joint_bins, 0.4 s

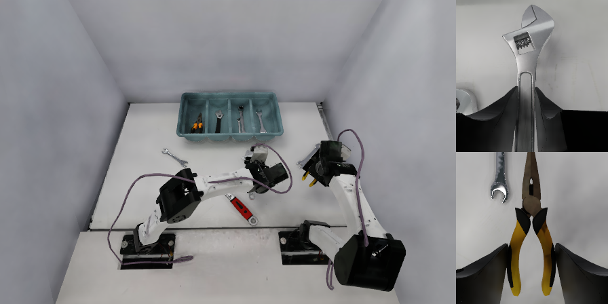R joints -8 61 43 -39 15 33, 244 -366 109, 48 -33 -81, -69 -72 -12, 57. L joints -70 126 101 -45 -51 -57, 274 -100 87, 81 7 -59, 1 -99 -10, 21. Camera -109 9 852, 53 -2 -85, -2 -100 1

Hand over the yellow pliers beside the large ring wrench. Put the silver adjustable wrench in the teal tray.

107 123 138 116 97 118 44 138 123 136 124 137 142 0
